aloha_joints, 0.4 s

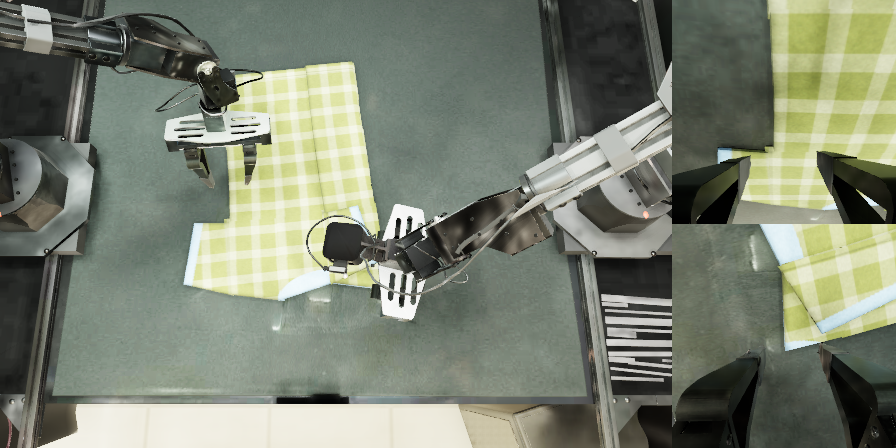R joints 24 9 25 -12 41 40, -138 -89 75, 2 29 -96, 99 -15 -2, 39. L joints 17 10 30 -21 58 -66, 20 147 60, -34 -4 -94, 11 -99 0, 46. Camera -285 -24 862, 28 0 -96, 0 -100 0
[0.290, 0.166, 0.524, -0.360, 1.012, -1.154, 0.91, 0.415, 0.159, 0.443, -0.216, 0.714, 0.700, 0.76]

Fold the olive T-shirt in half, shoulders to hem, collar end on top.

[0.290, 0.165, 0.524, -0.360, 1.010, -1.156, 0.91, 0.427, 0.179, 0.441, -0.239, 0.709, 0.716, 0.75]
